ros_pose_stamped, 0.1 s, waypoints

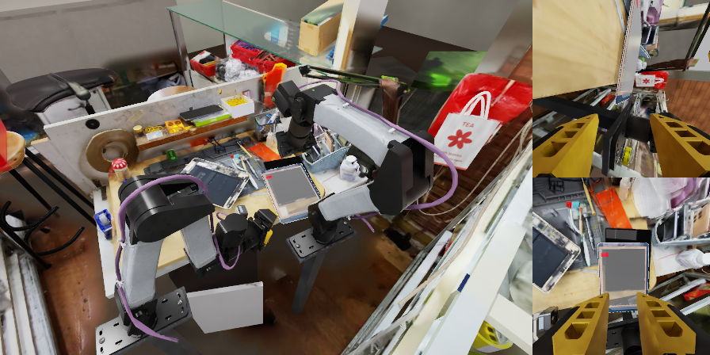R 213 -259 183, 37 -12 -92, -17 -98 6, 30. L 92 -132 38, 28 -90 -33, 9 -31 95, 62. Camera -266 75 682, 61 -32 -73, -45 -89 1
right_pose: {position: {x: 0.2129, y: -0.2590, z: 0.1834}, orientation: {x: 0.977, y: -0.077, z: 0.194, w: 0.045}}
right_gripper: {position: 0.0297}
left_pose: {position: {x: 0.0919, y: -0.1318, z: 0.0377}, orientation: {x: 0.806, y: 0.120, z: 0.087, w: 0.574}}
left_gripper: {position: 0.0616}

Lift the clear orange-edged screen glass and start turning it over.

right_pose: {position: {x: 0.2362, y: -0.2283, z: 0.2035}, orientation: {x: 0.966, y: -0.069, z: 0.240, w: 0.073}}
right_gripper: {position: 0.0374}
left_pose: {position: {x: 0.0968, y: -0.1536, z: 0.0281}, orientation: {x: 0.791, y: 0.118, z: 0.090, w: 0.593}}
left_gripper: {position: 0.0549}
